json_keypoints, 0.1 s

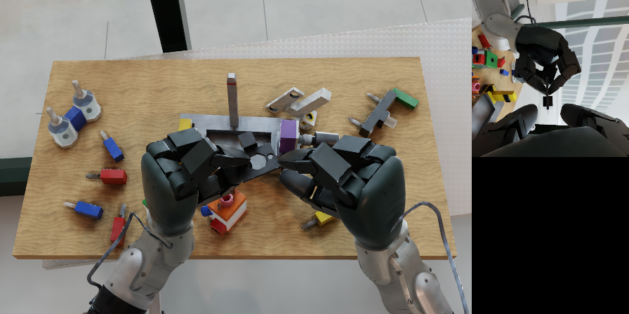R 245 -34 306, 39 91 -13, 10 10 99, 25, tips -26 62 123, -24 94 121, -53 37 50. L 263 10 295, 35 -93 10, 6 13 99, 2, tips 14 77 114, 18 87 113, 49 35 46. Camera 1 3 803, 46 3 -89, 1 -100 -3
{"right": {"points": [198.2, -142.7, 321.5, 243.2, -35.7, 284.0, 247.6, -31.4, 328.6], "thumb": [-26.0, 61.6, 123.4], "index": [-23.9, 93.5, 120.7], "middle": [-52.5, 37.0, 50.2]}, "left": {"points": [220.7, 121.2, 283.5, 263.9, 11.1, 306.1, 262.5, 8.2, 284.5], "thumb": [14.4, 77.3, 114.2], "index": [17.5, 86.9, 112.9], "middle": [49.1, 34.7, 46.5]}}

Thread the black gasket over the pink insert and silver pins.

{"right": {"points": [197.8, -139.8, 322.0, 243.3, -33.2, 284.6, 247.2, -28.5, 326.4], "thumb": [-26.1, 60.8, 123.6], "index": [-23.7, 92.9, 120.5]}, "left": {"points": [220.5, 121.5, 283.6, 263.7, 11.2, 305.3, 262.4, 8.6, 285.5], "index": [17.6, 87.1, 113.0]}}
